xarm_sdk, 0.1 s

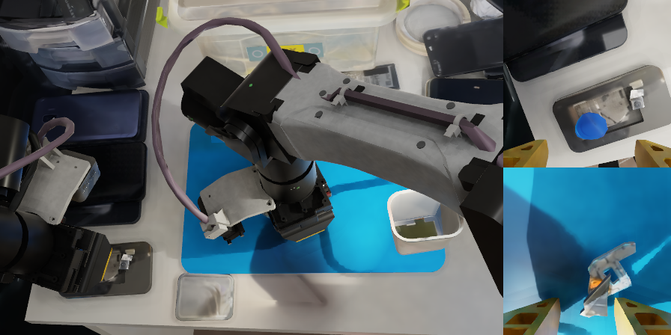R 263 55 15, 0 -1 -100, 91 42 0, 34. L 190 294 73, 23 -4 -97, -27 -96 -3, 54. Camera -1 -2 702, 41 15 -90, 6 -99 -13
right.set_servo_cartesian([262.9, 55.4, 14.7, -180.0, 0.3, 115.1])
right.set_gripper_position(306)
left.set_servo_cartesian([189.5, 293.8, 73.3, -178.5, -13.2, -16.0])
left.set_gripper_position(486)

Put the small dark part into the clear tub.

right.set_servo_cartesian([264.8, 53.6, 12.8, -179.8, 0.8, 114.7])
right.set_gripper_position(245)
left.set_servo_cartesian([196.9, 283.3, 100.0, -179.9, -17.9, -21.9])
left.set_gripper_position(574)
